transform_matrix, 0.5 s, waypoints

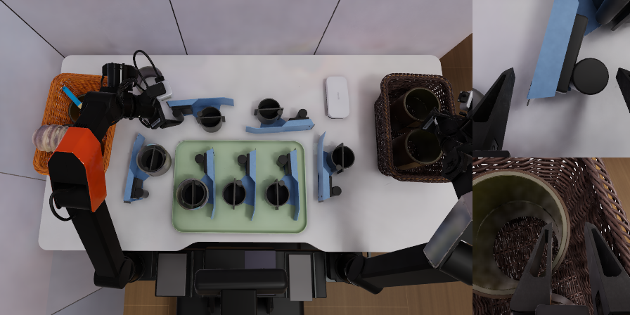R 419 -525 113, 75 -25 -61, -32 -95 0, 23. L 448 191 46, 23 -60 -77, -93 -36 0, 80. Camera 145 4 847, 20 1 -98, 1 -100 -1
right matrix: 0.582 -0.320 0.748 0.419 -0.195 -0.947 -0.253 -0.525 0.789 0.002 -0.614 0.113; gripper: 0.023
left matrix: 0.277 -0.934 0.227 0.448 -0.717 -0.358 -0.598 0.191 0.640 0.003 -0.768 0.046; gripper: 0.080

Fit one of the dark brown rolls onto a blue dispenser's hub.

right matrix: 0.580 -0.319 0.749 0.419 -0.194 -0.948 -0.253 -0.525 0.791 0.001 -0.612 0.114; gripper: 0.000
left matrix: 0.276 -0.933 0.230 0.449 -0.717 -0.359 -0.597 0.191 0.639 0.000 -0.769 0.046; gripper: 0.018
